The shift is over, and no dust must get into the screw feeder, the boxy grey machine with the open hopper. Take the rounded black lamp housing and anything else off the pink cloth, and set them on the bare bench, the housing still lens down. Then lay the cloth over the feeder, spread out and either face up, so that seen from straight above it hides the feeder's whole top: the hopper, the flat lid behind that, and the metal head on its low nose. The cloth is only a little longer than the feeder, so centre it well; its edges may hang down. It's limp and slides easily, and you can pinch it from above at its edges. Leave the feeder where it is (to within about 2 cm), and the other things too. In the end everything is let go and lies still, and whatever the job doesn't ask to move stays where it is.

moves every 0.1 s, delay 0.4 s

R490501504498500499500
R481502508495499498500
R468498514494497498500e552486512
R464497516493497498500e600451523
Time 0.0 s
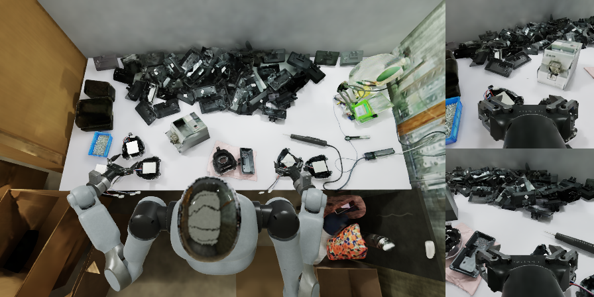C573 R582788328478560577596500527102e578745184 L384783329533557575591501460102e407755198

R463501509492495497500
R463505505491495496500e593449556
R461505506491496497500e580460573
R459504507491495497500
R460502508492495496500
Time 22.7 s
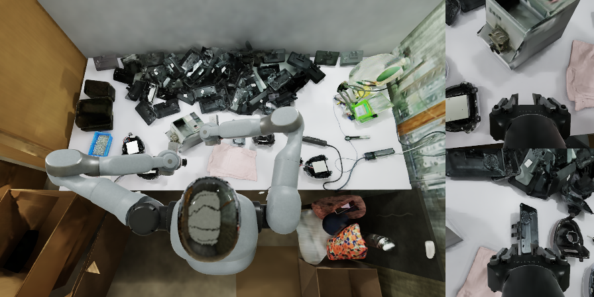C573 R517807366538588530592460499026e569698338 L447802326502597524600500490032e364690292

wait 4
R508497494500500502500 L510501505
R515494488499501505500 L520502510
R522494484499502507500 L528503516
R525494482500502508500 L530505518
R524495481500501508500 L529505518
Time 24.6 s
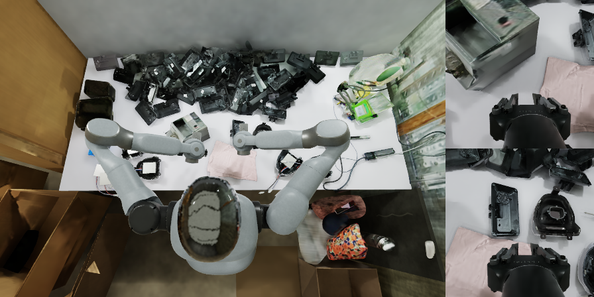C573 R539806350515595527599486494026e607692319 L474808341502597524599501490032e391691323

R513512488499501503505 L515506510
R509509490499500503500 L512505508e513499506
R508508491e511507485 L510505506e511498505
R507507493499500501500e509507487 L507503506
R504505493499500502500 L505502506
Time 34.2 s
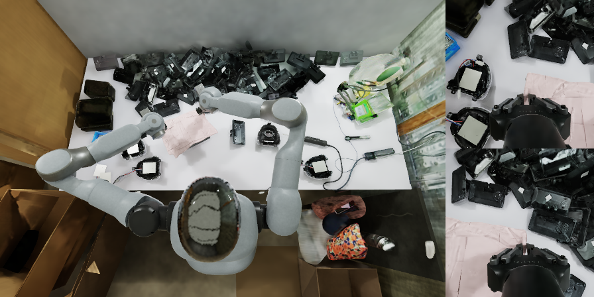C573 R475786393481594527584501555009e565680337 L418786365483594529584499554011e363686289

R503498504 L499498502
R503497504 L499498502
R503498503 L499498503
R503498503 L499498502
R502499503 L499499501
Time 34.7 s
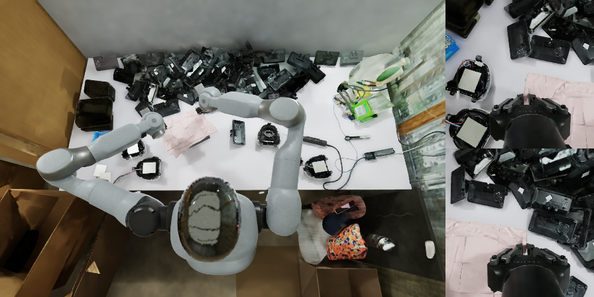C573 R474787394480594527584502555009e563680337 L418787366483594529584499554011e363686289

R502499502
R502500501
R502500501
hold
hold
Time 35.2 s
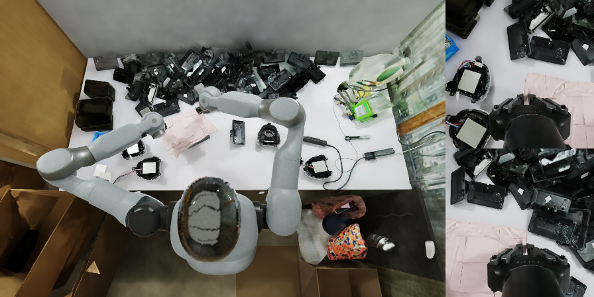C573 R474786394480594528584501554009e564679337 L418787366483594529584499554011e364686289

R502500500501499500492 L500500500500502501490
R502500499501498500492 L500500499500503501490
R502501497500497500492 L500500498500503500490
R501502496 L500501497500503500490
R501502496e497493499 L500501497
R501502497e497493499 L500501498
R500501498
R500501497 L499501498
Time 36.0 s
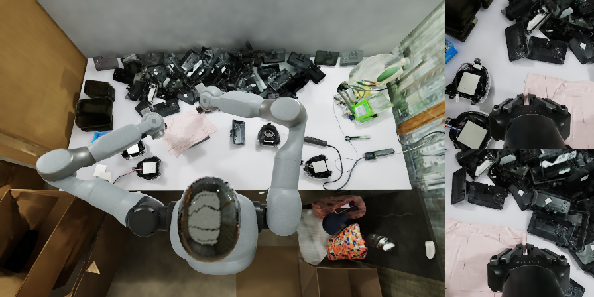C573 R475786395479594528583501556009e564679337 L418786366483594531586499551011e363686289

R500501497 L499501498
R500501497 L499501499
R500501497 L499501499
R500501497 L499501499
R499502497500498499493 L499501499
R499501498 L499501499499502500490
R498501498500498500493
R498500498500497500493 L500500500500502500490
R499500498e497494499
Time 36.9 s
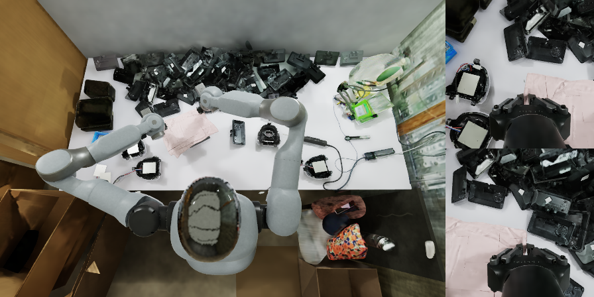C573 R475786395480594528582501557009e564677337 L418786366483594531587499550011e363686288

Re496494499
hold
hold
hold
hold
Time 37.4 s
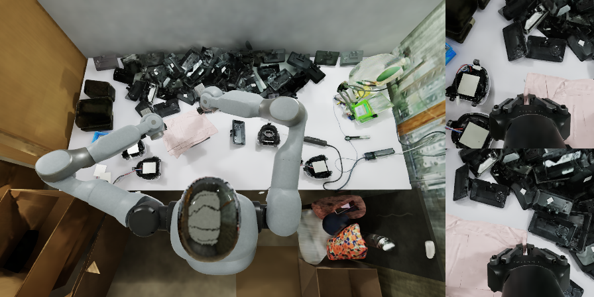C573 R475786394479594528581501559009e563676336 L418786366484594531588500548011e363686288

R499501500502500497493 L500500501498500503490
R498500501504500494493 L500500502496500506490
R498499500504500493493 L499500503496500507490
R497499501504500493493 L499500503496500507490
R497499500503500496493 L500501501497499504490
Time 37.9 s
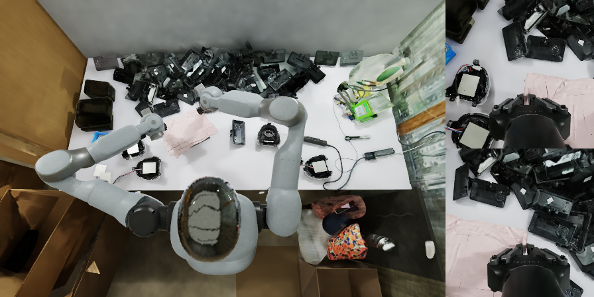C573 R475786394480594528580499559009e562676336 L418786365483594530588500547011e363686289

R498499500
hold
hold
hold
hold
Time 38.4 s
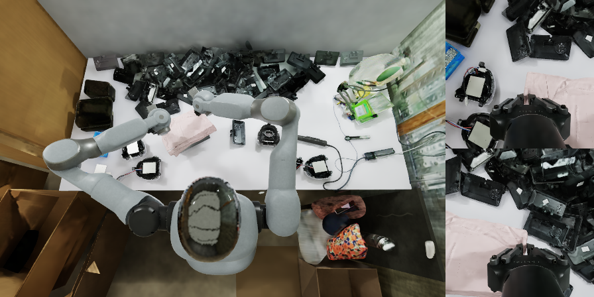C573 R475787395490593534580487559009e556674336 L418786366475594524588512547011e368684297

hold
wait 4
R499500500500500500523 L500500500500501500520
R499500500500500500523 L500500500500500500520
R499500500500500500518 L500500500500500500516
R499500500500500500505 L500500500500500500505
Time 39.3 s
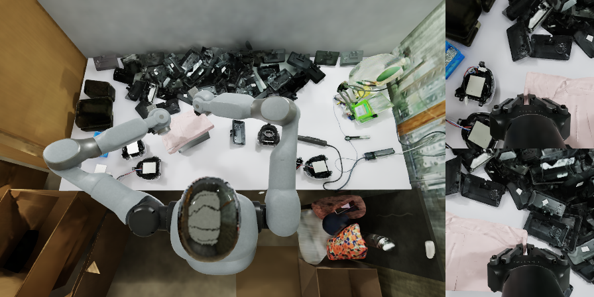C573 R475786395489593534580487559009e556674336 L418786366475594524587512547010e368684297

hold
hold
hold
R502494501 L499494499
R504488502 L497488498
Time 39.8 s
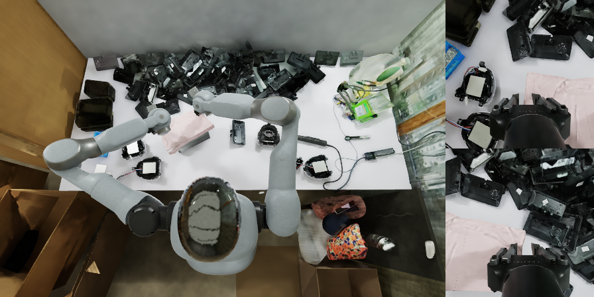C573 R475786395489593534580487559030e556673336 L418786366474594524587512547029e368684297

R514479503500500500516 L490478492501500500516
R522474501500499501516 L484473485501500500516
R530470497500500501526 L485470475500501499525
R534469491500500500518 L488469470500501499518
R521464490499499500521 L494463480501501500521
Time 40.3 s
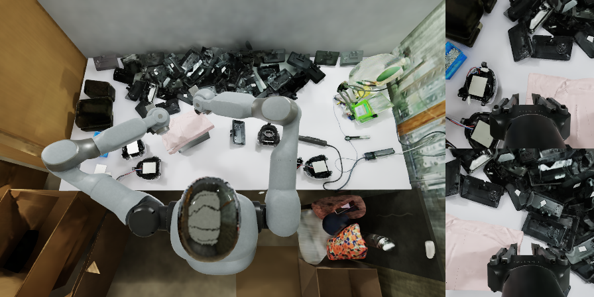C573 R476783396490593535580487558032e558671335 L416783365474594524587512547031e367683295

R509459493499499500513 L500458491501501500513
R503473499501499499508 L502473500502500500508e498493492
R504491501 L500492500
R502503497 L500501498
R500502497
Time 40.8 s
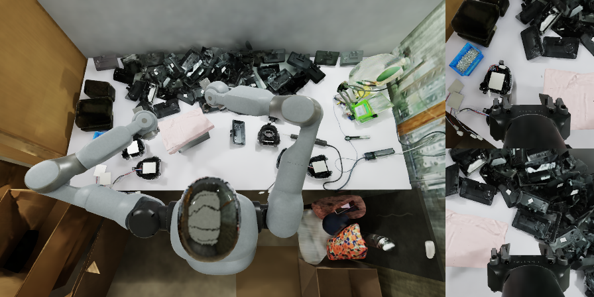C573 R488770394489594534580489558062e569661330 L410769354474594523587513547061e360684280

R500502497
R500502498
hold
hold
hold
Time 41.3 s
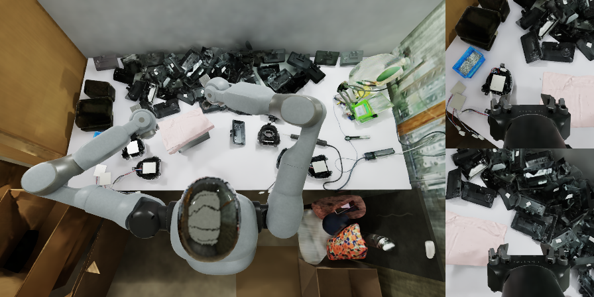C573 R489762394489593535580488559070e567652326 L410763354474593525587511547069e360682278

hold
hold
hold
hold
hold
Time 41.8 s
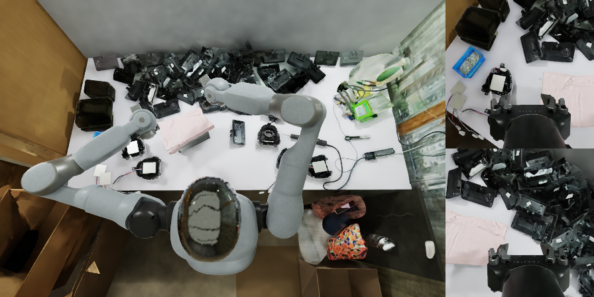C573 R489762394489593534580488559070e567652326 L410763354474593525587512547069e360682278

hold
hold
hold
hold
hold
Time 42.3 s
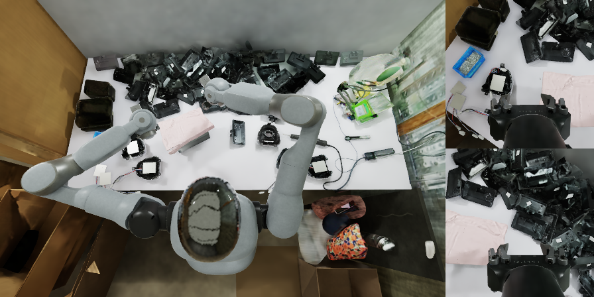C573 R489763394489593534580488559070e567652326 L410763354474593525587512547069e360682278

done
